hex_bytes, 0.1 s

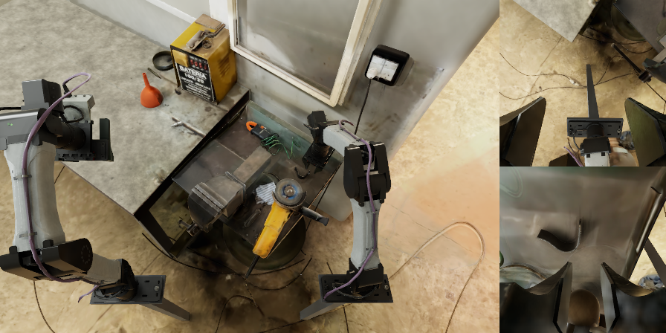R 243 985 586, 11 98 18, 82 2 -57, 31. L -402 654 421, -1 88 48, 100 1 1, 87. Camera 1065, 0 86 51, 100 0 0

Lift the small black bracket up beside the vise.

7FF7F481980280180CA97800800800800800800000
